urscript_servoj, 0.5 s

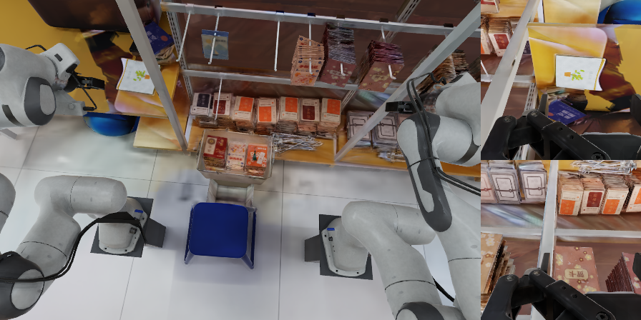R joints -3 -64 -7 -159 -3 126 -10, 348 -498 854, 49 2 -87, -3 100 0, 88. L joints 2 -62 9 -161 2 127 6, 352 506 832, 47 -3 -88, 0 100 -3, 88. Camera -159 -25 1583, 37 2 -93, 9 -100 1
servoj([-0.0567, -1.1138, -0.1161, -2.7833, -0.0451, 2.1923, -0.1693]) # right
rq_move(0) # right
servoj([0.0352, -1.0853, 0.1555, -2.8107, 0.0360, 2.2200, 0.1040]) # left
rq_move(0) # left

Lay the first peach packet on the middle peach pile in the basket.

servoj([-0.0615, -0.9275, 0.1459, -2.7462, -0.2587, 2.0954, -0.1449]) # left
rq_move(154) # left
